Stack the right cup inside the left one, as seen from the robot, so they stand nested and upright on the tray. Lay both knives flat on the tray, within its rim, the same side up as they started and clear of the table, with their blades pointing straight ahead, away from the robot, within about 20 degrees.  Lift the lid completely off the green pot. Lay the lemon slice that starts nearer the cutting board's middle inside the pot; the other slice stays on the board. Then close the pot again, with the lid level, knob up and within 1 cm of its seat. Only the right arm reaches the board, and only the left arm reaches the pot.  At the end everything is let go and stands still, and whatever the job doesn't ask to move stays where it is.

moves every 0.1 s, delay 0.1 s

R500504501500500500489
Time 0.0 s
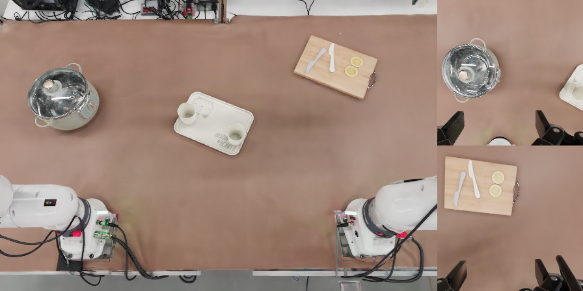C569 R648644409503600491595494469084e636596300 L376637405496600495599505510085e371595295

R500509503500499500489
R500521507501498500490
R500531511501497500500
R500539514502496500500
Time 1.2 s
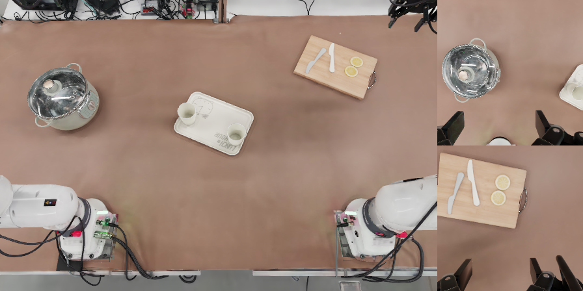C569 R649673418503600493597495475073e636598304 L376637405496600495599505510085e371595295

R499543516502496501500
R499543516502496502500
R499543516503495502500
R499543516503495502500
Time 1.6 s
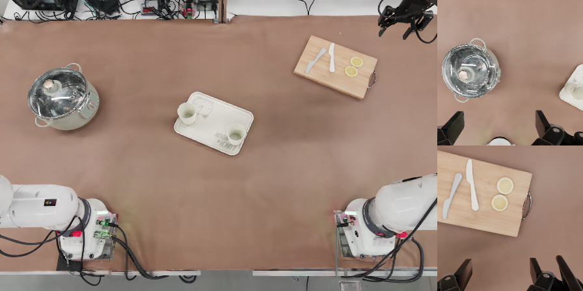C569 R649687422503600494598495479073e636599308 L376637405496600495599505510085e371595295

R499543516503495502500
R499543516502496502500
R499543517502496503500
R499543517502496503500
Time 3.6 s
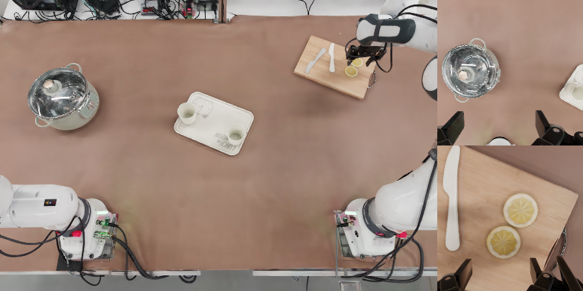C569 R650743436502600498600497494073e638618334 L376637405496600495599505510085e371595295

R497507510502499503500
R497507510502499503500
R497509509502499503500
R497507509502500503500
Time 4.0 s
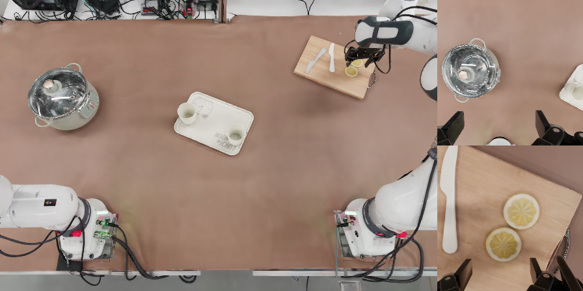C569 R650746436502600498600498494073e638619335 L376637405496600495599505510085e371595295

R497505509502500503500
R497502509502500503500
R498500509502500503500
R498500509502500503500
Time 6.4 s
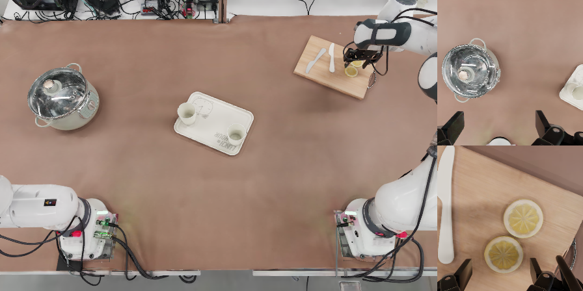C569 R650751439500600500600500494073e640623338 L376637405496600495599505510085e371595295

R500515502
R499512501
R500509501
R500507501
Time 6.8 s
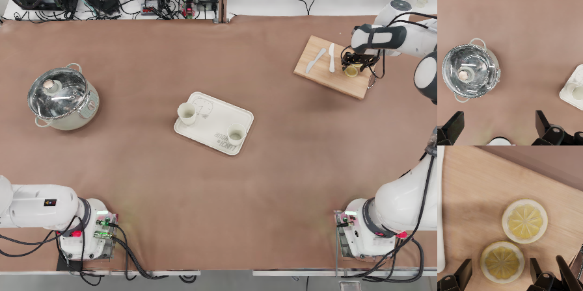C569 R651756439500600500600500494073e640626340 L376637405496600495599505510085e371595295

R500507501
R499507501
R499507501
R499508501
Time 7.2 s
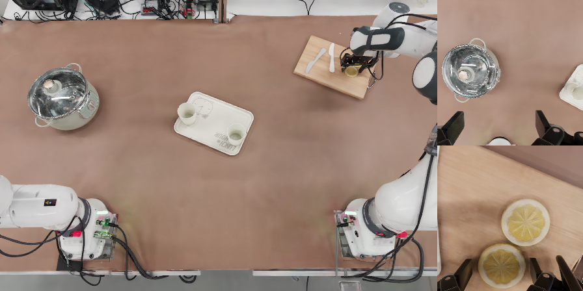C569 R651759439500600500600500494073e640627341 L376637405496600495599505510085e371595295

R500505501
R500504500
R500504500
R500504500
R500504500
R500504500
R500504500
R500504500
R500504500
R500501499
R500497499
R500497499
R500497499
R500497499
R500497499
R500497499500500500460
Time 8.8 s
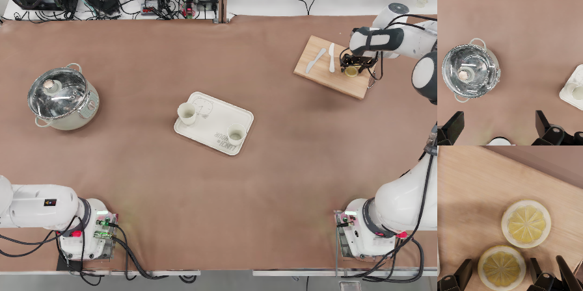C569 R651759439500600500600500494073e640627341 L376637405496600495599505510085e371595295

R500497499500500500460
R499498499500500500460
R497501495499500500460
R497501495499500500460
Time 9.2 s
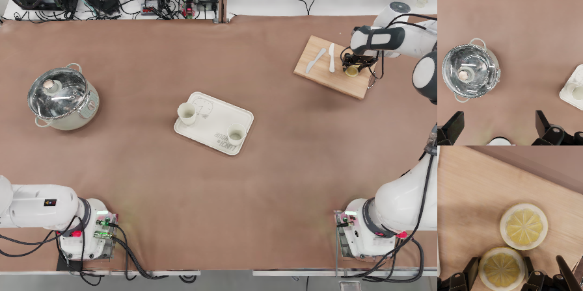C569 R651758440500600501600500494059e640627341 L376637405496600495599505510085e371595295

R497501495499500500460
R497501495
R497501495
R497501495
R497501495
R497495495
R497488495
R492474493499499500490
R488460490
R477457484499496500490
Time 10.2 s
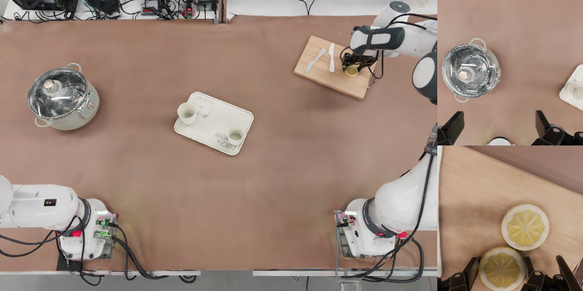C569 R650757441500600501600501494059e640626341 L376637405496600495599505510085e371595295

R469459476498495499490
R462469468498494499490
R459478462497494498490
R460483459498494498490
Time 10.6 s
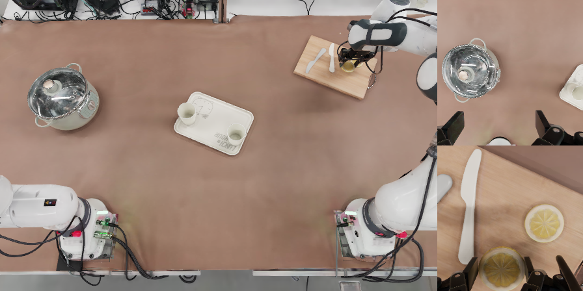C569 R641749440498600502600502499059e638621337 L376637405496600495599505510085e371595295

R462484460498494497490
R464483462499494497490
R465483464500495497490
R465483465501495497490
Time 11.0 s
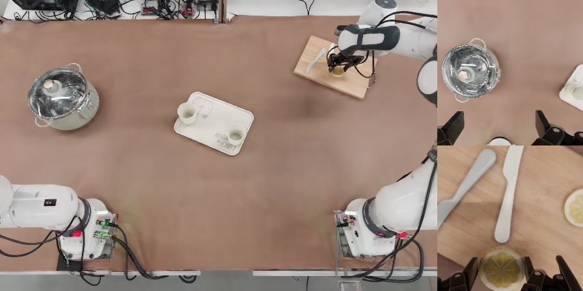C569 R628748432497600499600503507059e634617333 L376637405496600495599505510085e371595295

R466483465501495496490
R466483465501495496490
R467483465501495495490
R468484466501496495490
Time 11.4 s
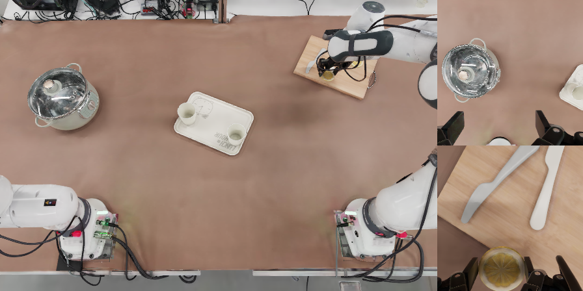C569 R615746426496600499599504514059e630613329 L376637405496600495599505510085e371595295

R468484466501496495490
R469484466501496496490
R469484467501495496490
R469484466502495496490
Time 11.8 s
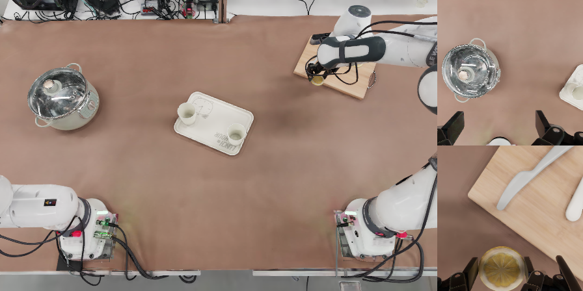C569 R602745419496600498598504520059e627611326 L376637405496600495599505510085e371595295

R468484466502495495490
R470485467502496495490
R470485467502495495490
R470485468502495496490
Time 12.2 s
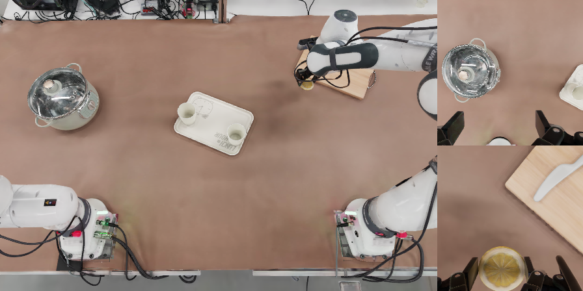C569 R590743413496600498596504527059e624609323 L376637405496600495599505510085e371595295

R472485470502496496490
R472485470503496496490
R471485469503495495490
R473486470503495495490
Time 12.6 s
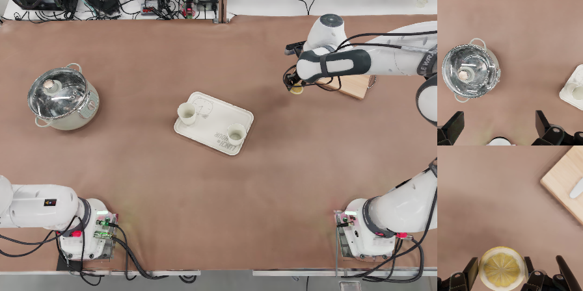C569 R577742406496600498594505533059e620607320 L376637405496600495599505510085e371595295

R472486469503495496490
R471486469502495496490
R474486471502496496490
R474486471503496495490
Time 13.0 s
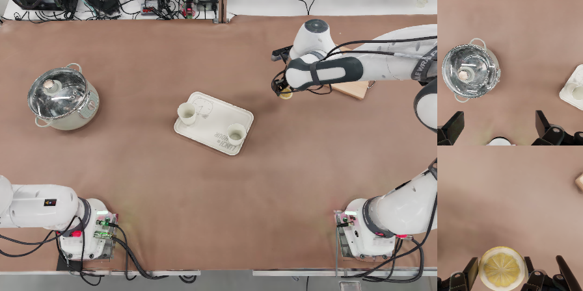C569 R565741400495600498592505540059e617607318 L376637405496600495599505510085e371595295

R473485471503496495490
R475485472503496495490
R474485472502495495490
R473485473502495495490
